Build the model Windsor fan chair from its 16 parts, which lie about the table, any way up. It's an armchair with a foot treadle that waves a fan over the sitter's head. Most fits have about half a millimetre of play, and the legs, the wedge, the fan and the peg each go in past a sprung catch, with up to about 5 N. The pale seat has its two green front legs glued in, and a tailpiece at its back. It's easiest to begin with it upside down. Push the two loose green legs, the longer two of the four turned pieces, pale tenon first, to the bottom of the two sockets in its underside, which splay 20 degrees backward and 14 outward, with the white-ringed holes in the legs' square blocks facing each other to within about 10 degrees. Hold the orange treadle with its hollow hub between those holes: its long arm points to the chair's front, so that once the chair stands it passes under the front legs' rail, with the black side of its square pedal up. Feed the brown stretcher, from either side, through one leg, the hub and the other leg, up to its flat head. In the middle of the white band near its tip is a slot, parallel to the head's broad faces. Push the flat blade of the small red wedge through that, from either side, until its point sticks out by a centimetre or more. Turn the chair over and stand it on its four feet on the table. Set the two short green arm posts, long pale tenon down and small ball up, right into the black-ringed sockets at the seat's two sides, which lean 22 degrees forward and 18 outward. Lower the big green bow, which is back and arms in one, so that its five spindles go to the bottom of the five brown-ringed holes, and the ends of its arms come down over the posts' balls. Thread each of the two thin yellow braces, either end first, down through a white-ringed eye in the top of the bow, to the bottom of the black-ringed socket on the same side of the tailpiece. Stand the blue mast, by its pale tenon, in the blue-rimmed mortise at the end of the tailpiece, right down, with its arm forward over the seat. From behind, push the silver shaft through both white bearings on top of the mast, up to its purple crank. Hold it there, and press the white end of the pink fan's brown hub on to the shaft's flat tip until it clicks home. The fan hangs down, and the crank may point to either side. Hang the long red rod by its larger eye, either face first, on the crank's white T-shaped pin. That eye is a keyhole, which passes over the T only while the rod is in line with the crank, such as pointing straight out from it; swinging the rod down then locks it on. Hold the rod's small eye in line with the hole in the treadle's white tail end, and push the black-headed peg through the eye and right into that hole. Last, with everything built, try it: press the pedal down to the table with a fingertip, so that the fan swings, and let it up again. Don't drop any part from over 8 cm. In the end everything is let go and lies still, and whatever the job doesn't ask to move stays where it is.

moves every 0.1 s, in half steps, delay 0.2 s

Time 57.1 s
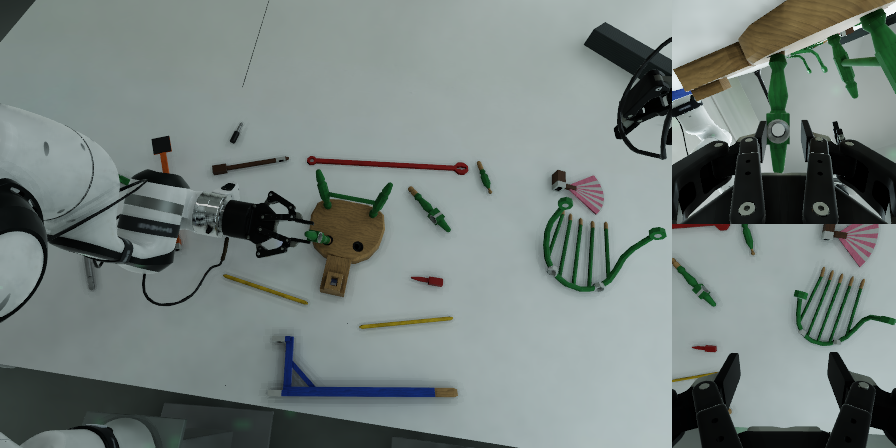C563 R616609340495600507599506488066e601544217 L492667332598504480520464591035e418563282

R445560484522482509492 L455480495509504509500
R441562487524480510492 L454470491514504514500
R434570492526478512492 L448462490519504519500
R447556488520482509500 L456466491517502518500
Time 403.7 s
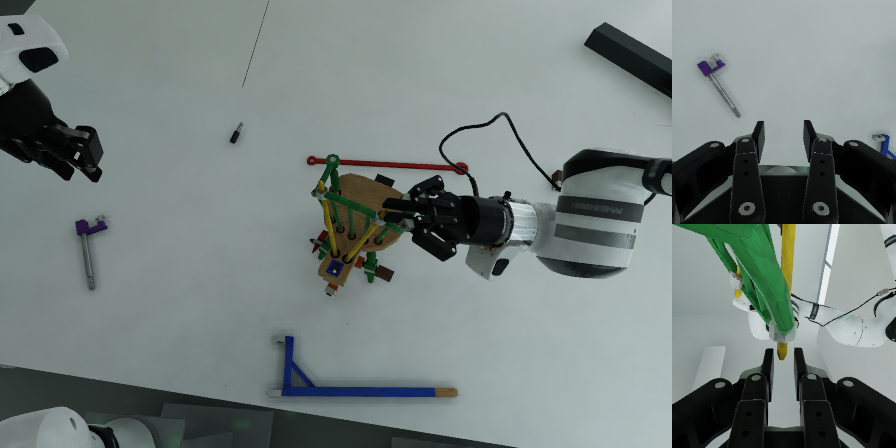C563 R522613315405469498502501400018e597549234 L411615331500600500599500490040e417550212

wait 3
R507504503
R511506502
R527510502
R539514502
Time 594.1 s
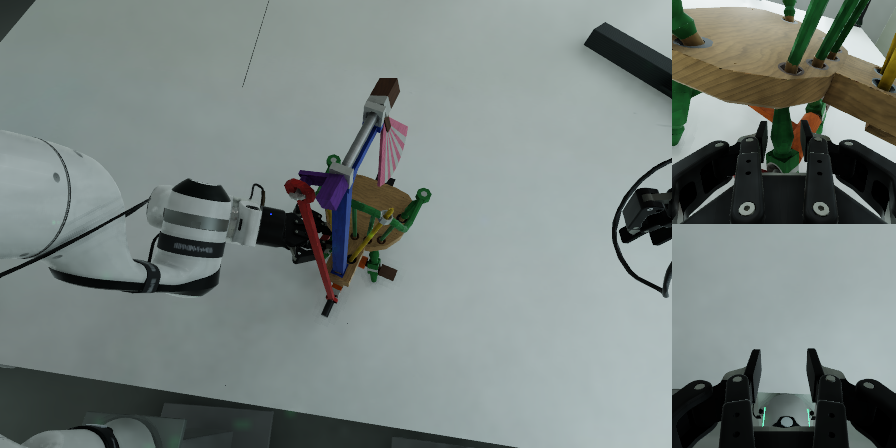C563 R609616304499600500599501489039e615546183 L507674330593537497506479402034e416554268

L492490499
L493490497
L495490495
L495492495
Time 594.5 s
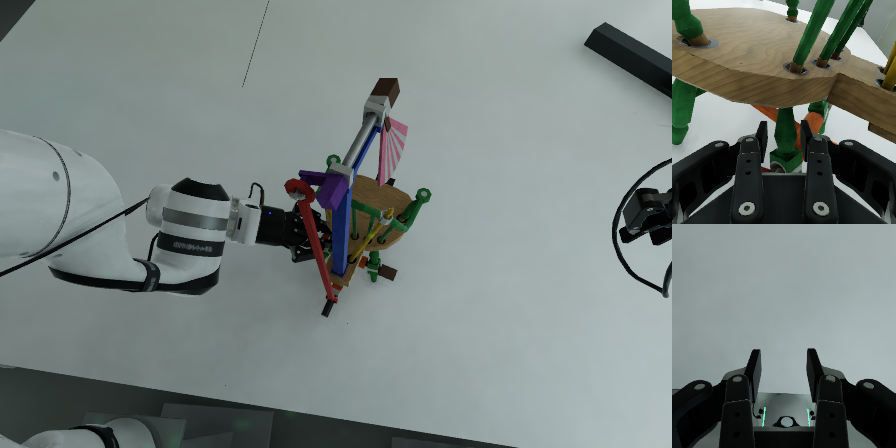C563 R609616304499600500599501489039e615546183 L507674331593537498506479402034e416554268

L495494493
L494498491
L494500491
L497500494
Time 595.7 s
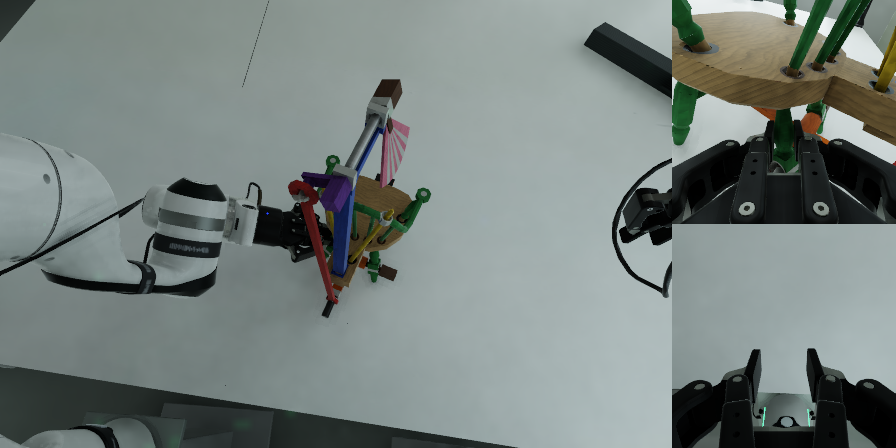C563 R609616304499600500599501489039e615546183 L506673331593537498506480402021e416554267

hold
hold
hold
hold
hold
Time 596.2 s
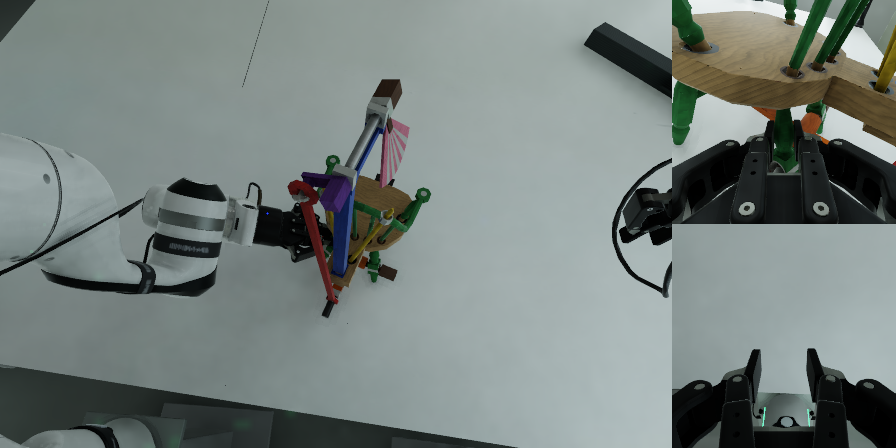C563 R609616304499600500599501489039e615546183 L506673331593537498506480402021e416554267

hold
hold
hold
L502500502502498500490
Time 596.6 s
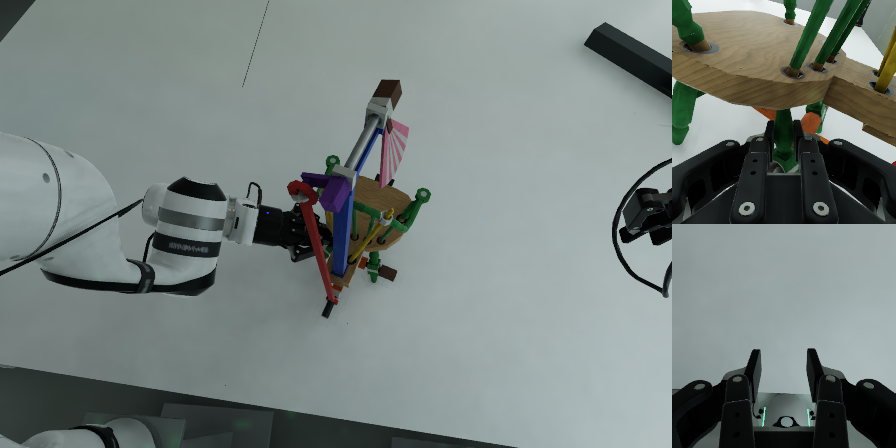C563 R609616304499600500599501489039e615546183 L506673331593537498506479402021e416554267

hold
L502500502504490501490
L502500502506486501490
L502500502509480503490
L502500502511476504490
L498500502513474508490
L496500501513474508490
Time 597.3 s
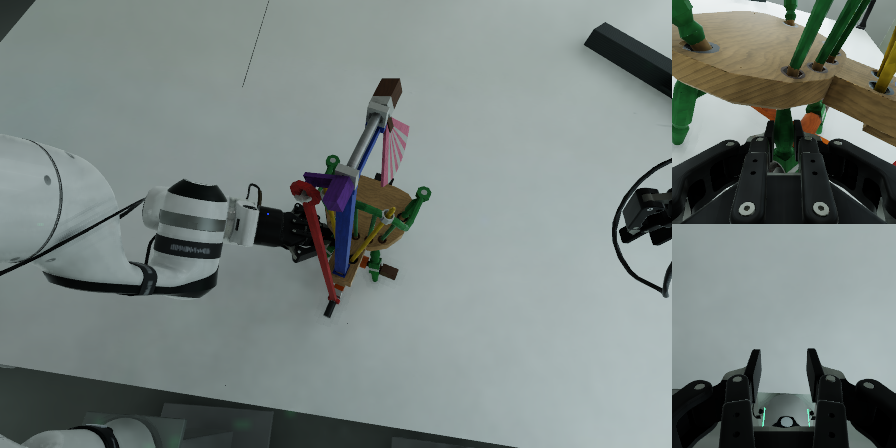C563 R609616304499600500599501489039e615546183 L506673331593537501509479403021e416554267

L494500499511478508490
L493500497511482508490
L493500497509488507490
L491500497507490505490
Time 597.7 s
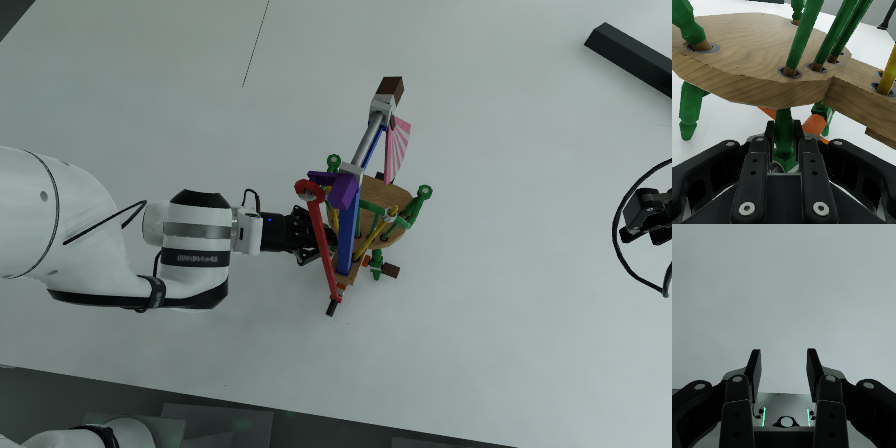C563 R609616304499600500599501489039e615546183 L507673331592538510517482403021e416552264

L493500497507492505490
L493500497507492505490
L493500497507494505490
L493500495505496503490
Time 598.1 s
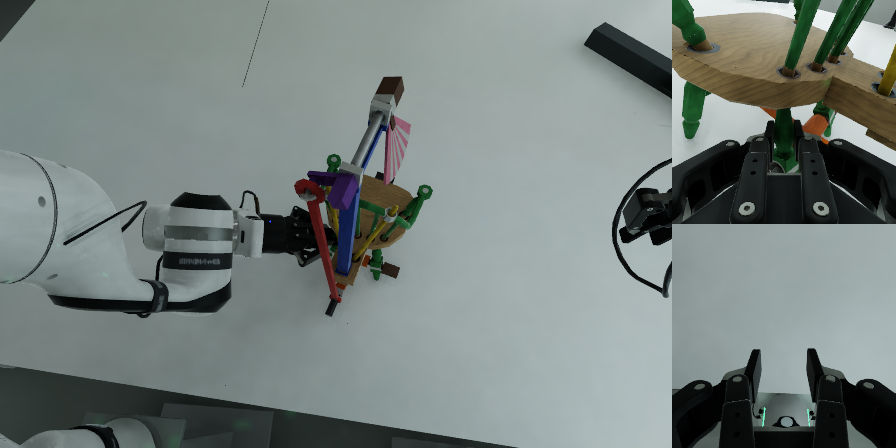C563 R609616304499600500599501489039e615546183 L507673331591539513521484404021e416552263

L493500495
L495500495
L495500497
hold
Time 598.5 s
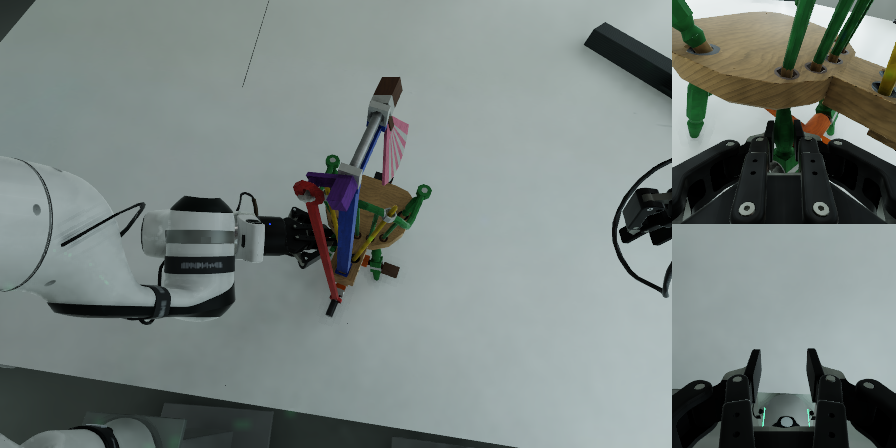C563 R609616304499600500599501489039e615546183 L507673331590540516524486404021e416551261

hold
hold
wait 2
L500500500500500500514
L500500500500500500513
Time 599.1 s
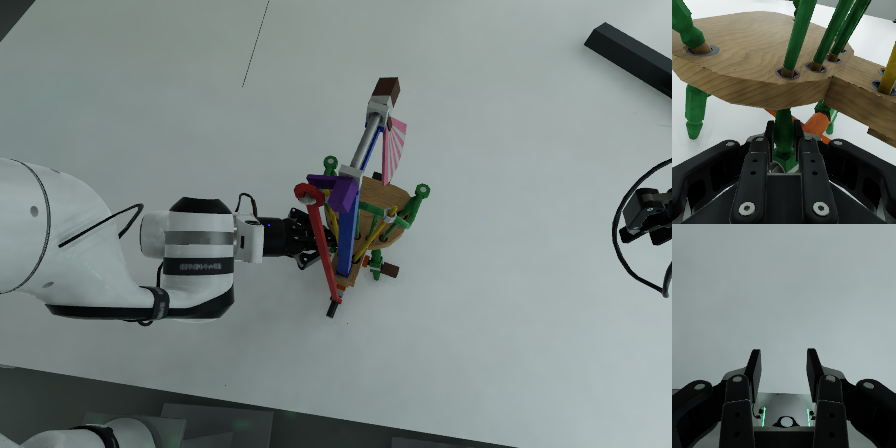C563 R609616304499600500599501489039e615546183 L506673331590540516524487404021e415551261

L500500500500500500513
hold
hold
hold
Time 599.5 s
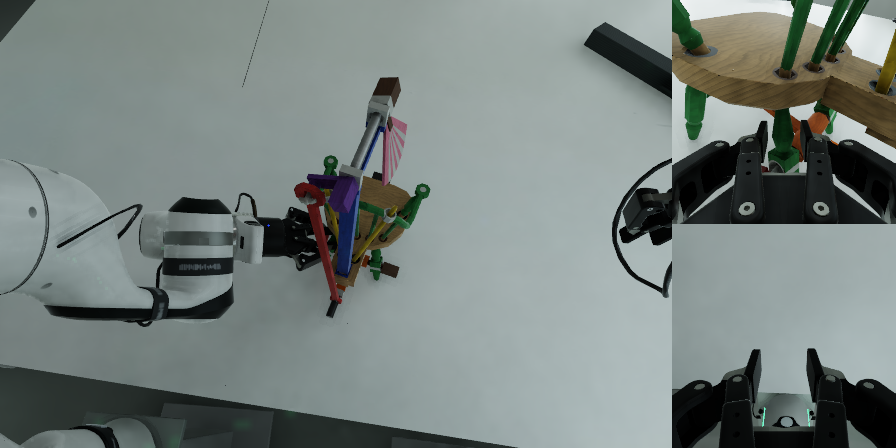C563 R609616304499600500599501489039e615546183 L506672331590540517523487404034e415551261

hold
hold
hold
hold
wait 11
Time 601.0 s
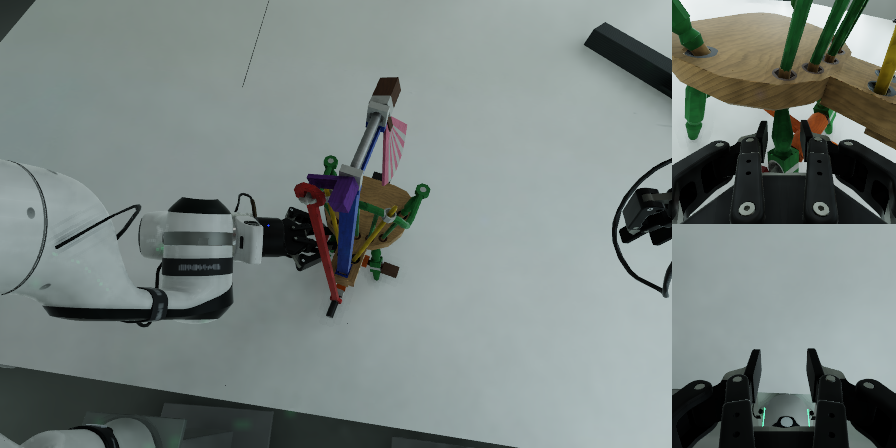C563 R609616304499600500599501489039e615546183 L506672331590540517524487404034e415551260

hold
hold
L503498504
L503498504
L503498504
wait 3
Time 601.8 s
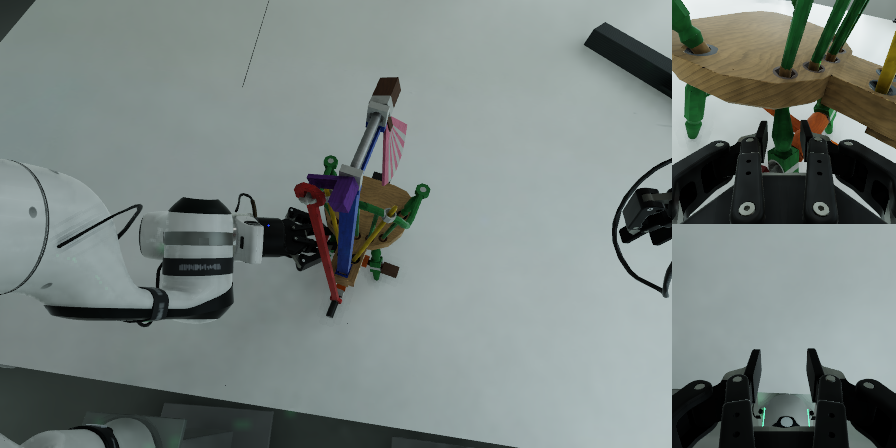C563 R609616304499600500599501489039e615546183 L506673331590541516524487404034e415551261

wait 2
L496498499
L491496497
L481490497
L471486495
L458480490
L447474484
L432466478498504500500
L418458481
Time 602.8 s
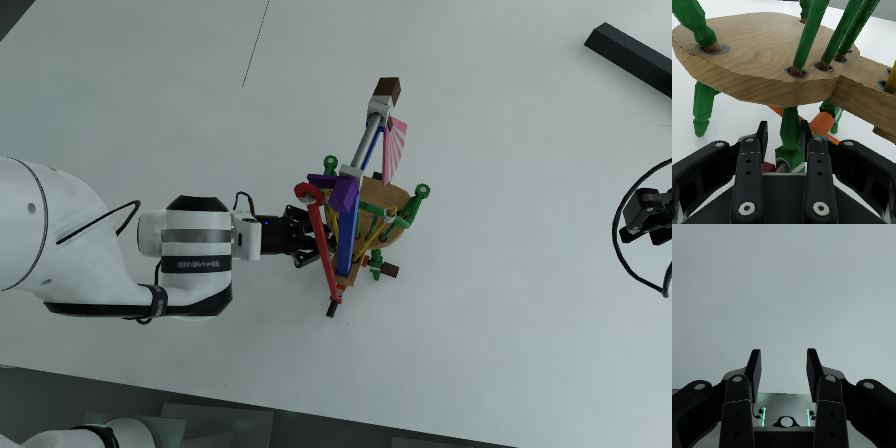C563 R609616304499600500599501489039e615546183 L505673332590540518525486404034e415551261

L409458502493504507495
L408460519490504512495
L426466520490504512495
L435474535486502516494
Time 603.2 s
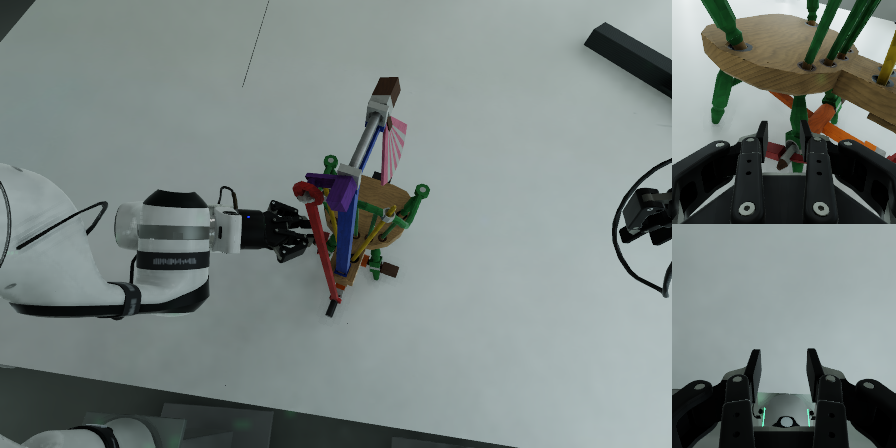C563 R609616304499600500599501489039e615546183 L495670334589542516525484404031e411549258

L445480549483502521494
L448484565482502525494
L448486579480500527494
L449492587478500530494
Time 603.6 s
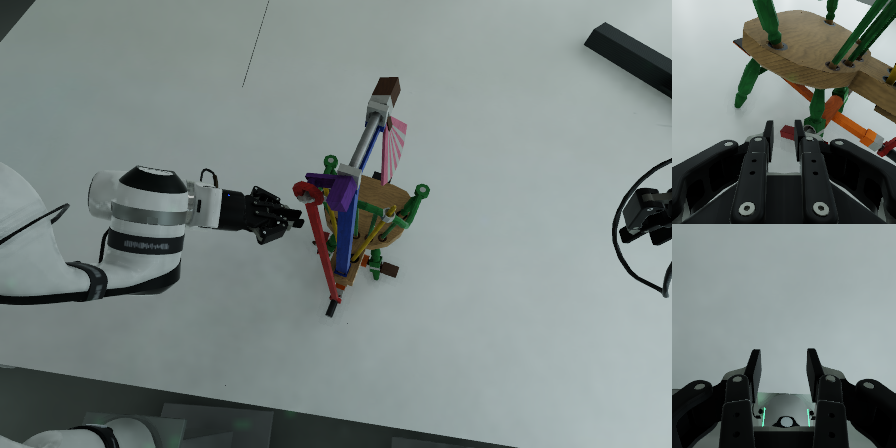C563 R609616304499600500599501489039e615546183 L487667339587549512525479406023e409548256

L455500584478500530495
L459504589476498530494
L464506593474496530494
L471506584476496528495
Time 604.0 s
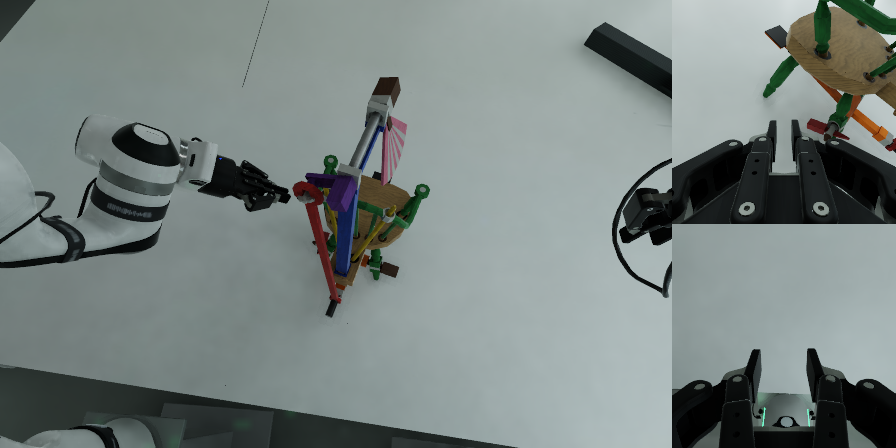C563 R609616304499600500599501489039e615546183 L479663352578562506530471409017e408549259

L479502586474494526494
L485500587472494529494
L489500573475494524494
L510496573471492523500
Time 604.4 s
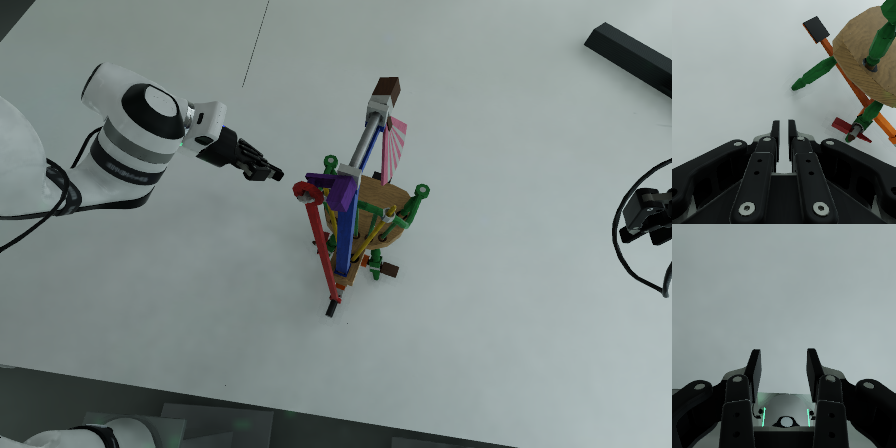C563 R609616304499600500599501489039e615546183 L476663363570571501537465414011e409552266

L528494573465488522500
L554492560460488518495
L575490549460488514495
L570496535467490511500
